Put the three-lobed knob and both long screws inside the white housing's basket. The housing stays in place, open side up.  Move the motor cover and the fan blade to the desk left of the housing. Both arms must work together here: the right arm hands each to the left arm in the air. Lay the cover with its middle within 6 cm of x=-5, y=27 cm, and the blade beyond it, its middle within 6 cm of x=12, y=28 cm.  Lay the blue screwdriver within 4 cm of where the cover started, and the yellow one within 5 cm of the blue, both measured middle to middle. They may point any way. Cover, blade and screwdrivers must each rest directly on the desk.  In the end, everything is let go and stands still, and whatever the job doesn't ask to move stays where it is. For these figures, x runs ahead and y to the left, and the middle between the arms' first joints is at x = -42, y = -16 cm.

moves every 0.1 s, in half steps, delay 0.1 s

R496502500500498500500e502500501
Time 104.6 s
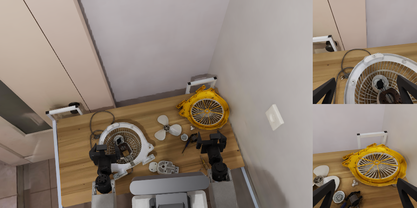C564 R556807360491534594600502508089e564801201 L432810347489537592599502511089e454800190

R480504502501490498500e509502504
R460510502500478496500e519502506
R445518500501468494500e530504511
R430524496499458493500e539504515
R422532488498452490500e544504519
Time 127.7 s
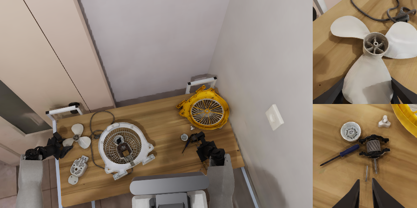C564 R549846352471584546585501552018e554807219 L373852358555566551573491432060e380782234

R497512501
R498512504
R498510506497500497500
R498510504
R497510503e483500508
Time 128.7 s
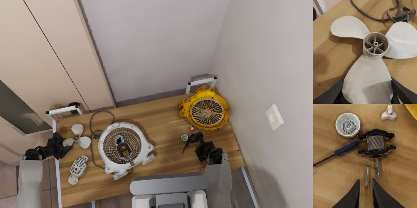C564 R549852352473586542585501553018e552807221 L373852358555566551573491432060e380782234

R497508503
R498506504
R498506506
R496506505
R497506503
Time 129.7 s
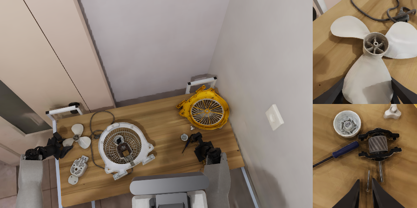C564 R548854353472586543585501553018e551807222 L373852358555566551573491432060e380782234

R500500500
R500500500500500500500
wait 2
R500504500500500500495
R500506500500500500495
R500504500500500500495
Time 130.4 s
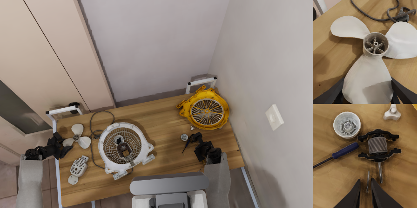C564 R548854353471586543585502553013e550807222 L373852358555566551573491432060e380782234

R501504498500500500495
R501506498498500499495
R500504500498500499495
R504504502501502498495
R504504500
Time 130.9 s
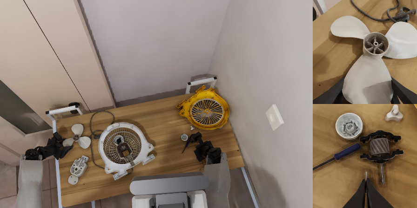C564 R547854354471586543584502553003e550807222 L373852358555566551573491432060e380782234

hold
hold
hold
R498496499500500500507 L500500500497500501525
R498492499 L500500500497500501525
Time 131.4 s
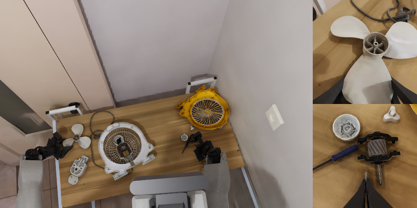C564 R548854354472585544585501553002e550807222 L373852358555566551573491432061e380782234

R493476501 L499498502500500500523
R488460502500498500500
R463442506502486494500 L496486498
R443432510504476491500 L494474498
R427438512504468486500 L489452495
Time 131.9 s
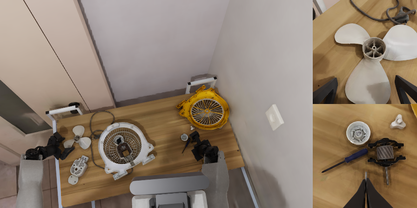C564 R542849353472587540582500557002e552807223 L374851358555566551573491432084e379781234

R427442518506466485500e520508539 L482436492
R420448520506466485500e501508544 L481438489
R411450518506468487500 L484446491
R401448516506464487500 L493464491
R411450518506464485500e490506559 L496474489
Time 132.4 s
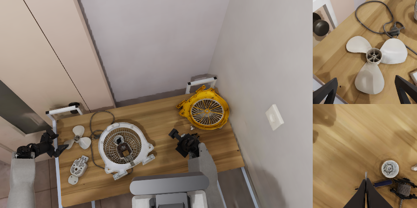C564 R516837354470590532557490581002e556809234 L370836358555566551573492432084e374776230

R424452524505466483500e469504561 L497488492
R408450521504464486500 L499498493
R374444515503454488500
R380442524508454482500e465494591
R385464529509454480500e452490590
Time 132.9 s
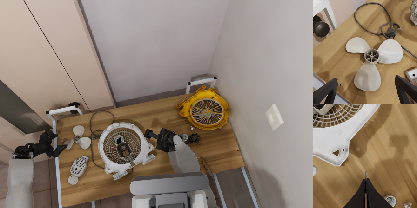C564 R493828356476594524523481595002e552809250 L370835357555566551573491432084e373775229

R375482526505454483500
R374514515503456484500
R390536518505460485500
R420556518504474491500
R442574508500486496500e493492532
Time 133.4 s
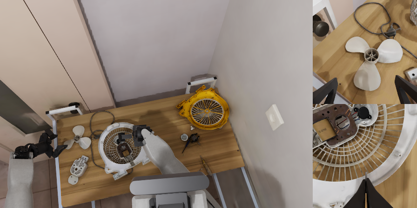C564 R466833361482596522487476596002e543806266 L370835357555566551573491432084e373775229

R463570499e506496522
R485564500
R496534509
R494516504
R492502499e509498510
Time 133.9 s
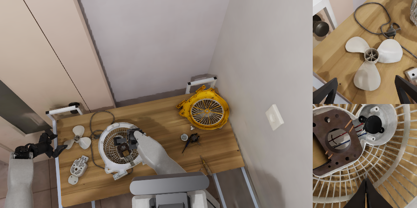C564 R462847361483597520485477596002e542806269 L370835357555566551573491432084e373775229

R492494499e509498510
R497492503
R502494505
R503496503
R501494503
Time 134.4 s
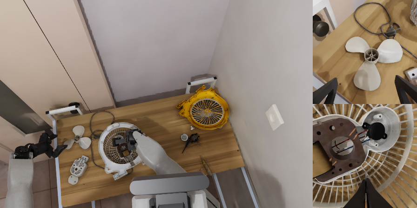C564 R460847360482597519485478596002e542805270 L370835357555566551573491432084e373775229

R501496503
hold
hold
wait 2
R500500500500500500514
R500500500500500500514
